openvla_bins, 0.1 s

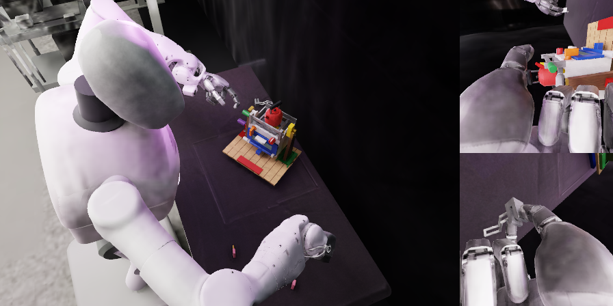R 274 265 999, -9 8 99, -72 -69 -1, 15, tips -46 -82 193, -45 -105 193, -27 -77 96, -7 -80 91, 11 -88 81. L -9 -177 1132, 34 87 -37, 64 7 76, 54, tips -54 64 196, -54 129 197, -27 77 97, -6 80 92, 12 87 83. Camera 1063, -1 -56 -83

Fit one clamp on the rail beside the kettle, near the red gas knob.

114 115 133 137 124 141 0 128 128 128 128 128 128 128 128 128 128 128 128 128 128 128 119 137 139 131 133 128 113 129 129 128 129 126 128 128 128 128 128 128 128 128 128 128
